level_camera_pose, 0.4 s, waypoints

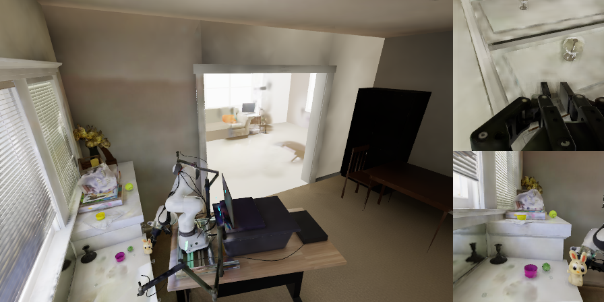R -603 1333 1257, -28 79 -54, 44 -39 -81, 20. Camera 1011, 0 37 93, 100 0 0
R349833564472579446544461419020

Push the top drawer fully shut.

R349834564471579446544461419020
